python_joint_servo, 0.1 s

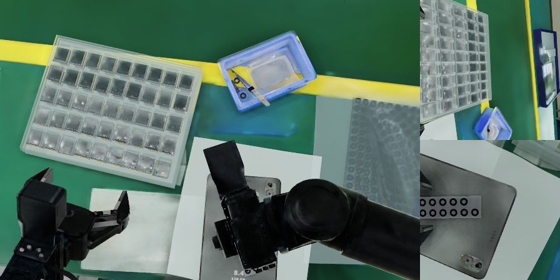R joints -28 -24 76 -99 -116 43 -81, 203 -11 38, 0 -1 -100, 41 -91 1, 43. L joints 57 11 2 -143 6 30 -3, 254 222 151, 80 -14 -58, -18 -98 -1, 107. Camera 160 36 912, 22 3 -97, 12 -99 0
right.servo_j([-0.491, -0.419, 1.332, -1.723, -2.017, 0.751, -1.417])
right.gripper.move(0.043)
left.servo_j([1.003, 0.201, 0.044, -2.503, 0.102, 0.529, -0.048])
left.gripper.move(0.107)

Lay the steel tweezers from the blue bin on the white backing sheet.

right.servo_j([-0.495, -0.451, 1.309, -1.829, -2.062, 0.742, -1.490])
right.gripper.move(0.044)
